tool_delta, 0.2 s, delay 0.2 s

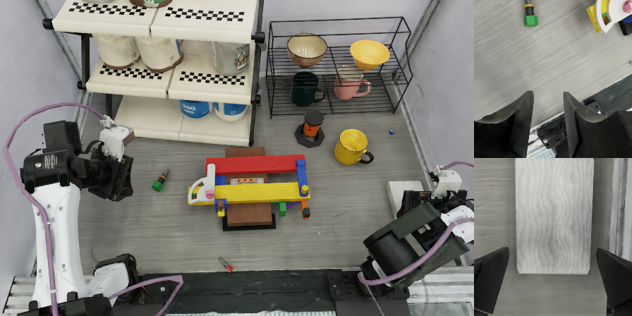R 490 895 378, -1 71 71, 100 0 1, 102. L -277 729 381, 33 81 48, 88 -8 -46, 34. Camera 953, -1 85 53, 100 1 0

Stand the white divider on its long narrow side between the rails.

R501499501501501500501 L510492505500512516501
